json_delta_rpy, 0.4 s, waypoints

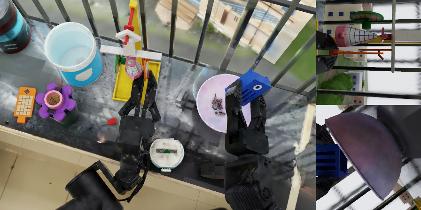R 399 -226 113, 95 -30 -12, 31 77 56, 56. L 490 -8 83, 93 -36 0, -36 -93 0, 10. Camera 174 34 891, 28 -6 -96, -21 -98 0

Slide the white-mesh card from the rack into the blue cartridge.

{"right": {"position": {"x": 0.1, "y": 0.0, "z": 0.3}, "grip": 0.14}, "left": {"position": {"x": -1.5, "y": -4.6, "z": 3.1}, "rotation": {"roll": -2.4, "pitch": 1.3, "yaw": 0.0}, "grip": 0.00}}
